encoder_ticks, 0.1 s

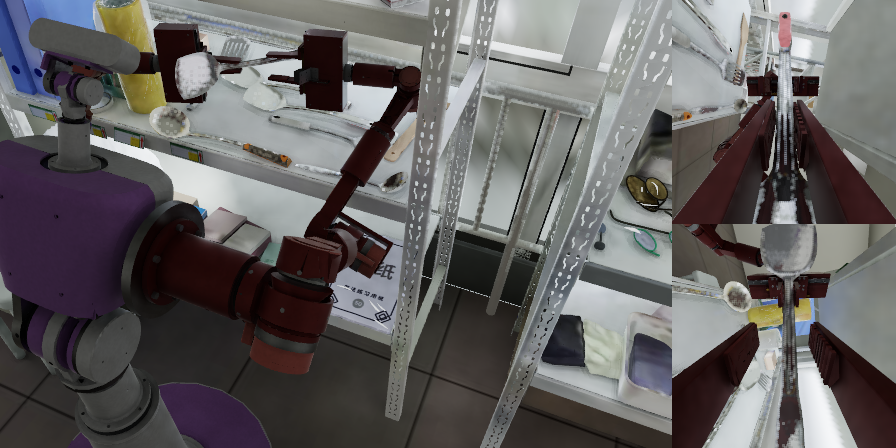R joints -22 98 104 -73 80 111 -144, 645 -40 192, -16 99 -5, 16 8 98, 43. L joints 24 98 -75 -104 -60 67 -75, 606 34 197, 34 -94 1, 16 7 99, 14. Base. Head 0 46. Camera -345 -619 867, 64 28 -71, 40 -92 0
1801,3163,3234,1216,2953,3307,411,43,2317,3168,1200,866,1367,2815,1195,14,0,0,2048,2048,2568

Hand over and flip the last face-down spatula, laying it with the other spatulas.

1801,3166,3237,1223,2950,3303,409,44,2317,3168,1200,866,1367,2815,1195,0,0,0,2048,2048,2567
